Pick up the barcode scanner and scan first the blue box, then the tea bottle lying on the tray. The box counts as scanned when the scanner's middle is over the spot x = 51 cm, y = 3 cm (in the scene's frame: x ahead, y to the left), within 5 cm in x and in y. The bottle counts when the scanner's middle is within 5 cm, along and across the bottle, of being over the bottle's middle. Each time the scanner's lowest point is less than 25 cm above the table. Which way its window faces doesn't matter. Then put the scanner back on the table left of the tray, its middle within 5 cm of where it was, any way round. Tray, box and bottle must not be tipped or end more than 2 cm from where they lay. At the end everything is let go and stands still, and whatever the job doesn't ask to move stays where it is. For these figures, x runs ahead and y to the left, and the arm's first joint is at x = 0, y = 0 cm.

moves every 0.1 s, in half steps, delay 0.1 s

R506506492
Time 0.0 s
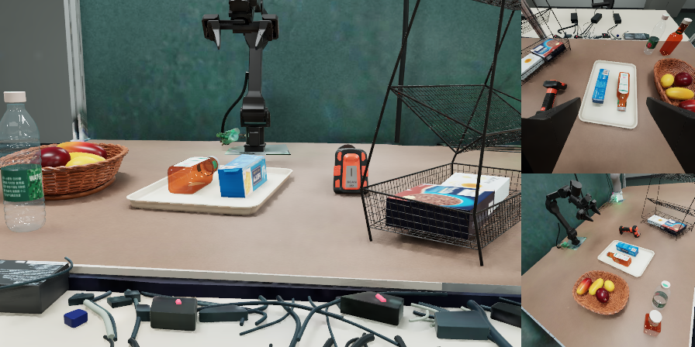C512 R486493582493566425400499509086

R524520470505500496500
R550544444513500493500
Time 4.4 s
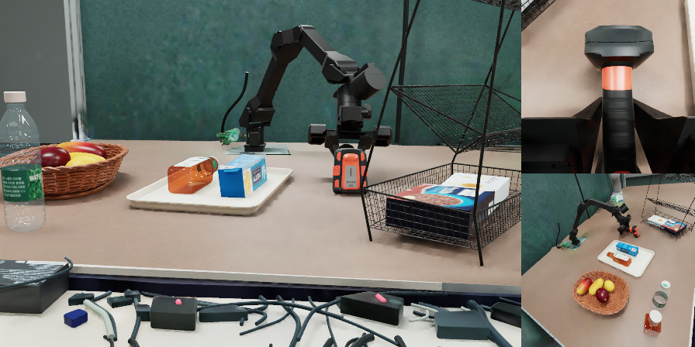C512 R550560548493584446400498509029

R499474498
R499472498
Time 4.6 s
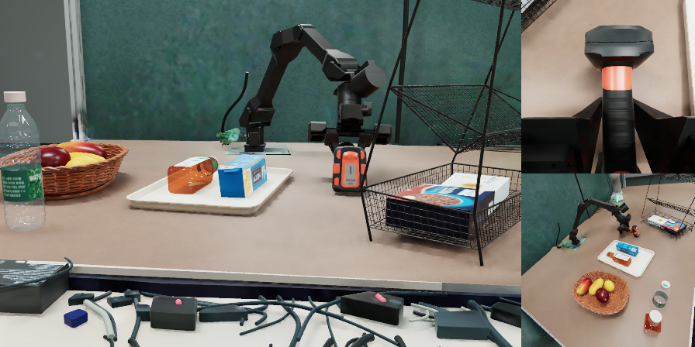C512 R550558548493584446400498509029

R493470498
R492466496
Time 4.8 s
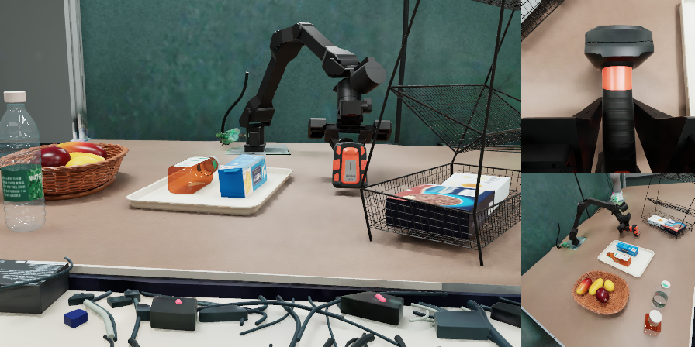C512 R549555548493584446400498509029

R493466498
R493466498
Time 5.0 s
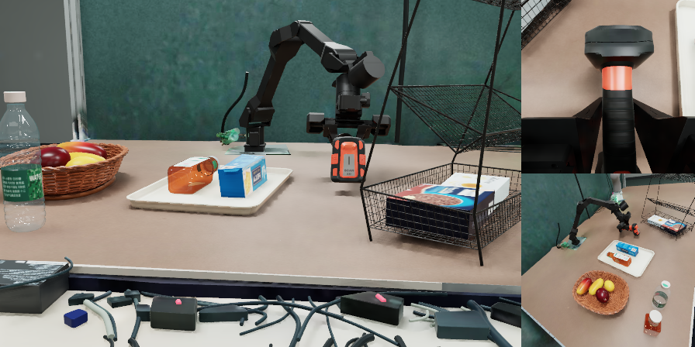C512 R548552548493584446400498509029

R496476499
R497486499
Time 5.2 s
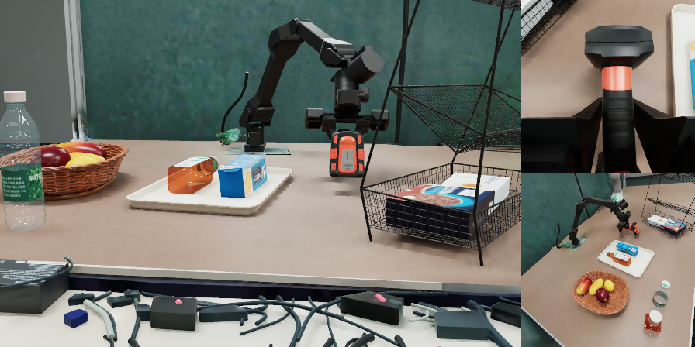C512 R548550548493584446400498509029

R499494498
R499496498
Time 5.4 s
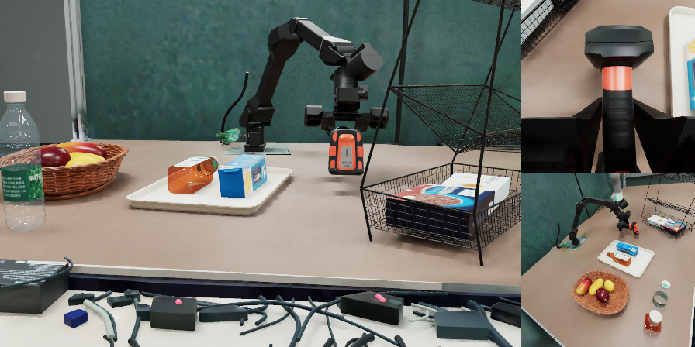C512 R547550548493584446400498509029

R501494497
hold
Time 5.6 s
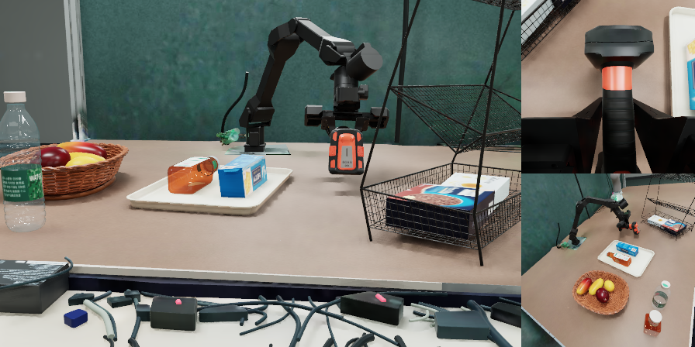C512 R547549548493584446400498509029

hold
R476488492
R410460474500508500490
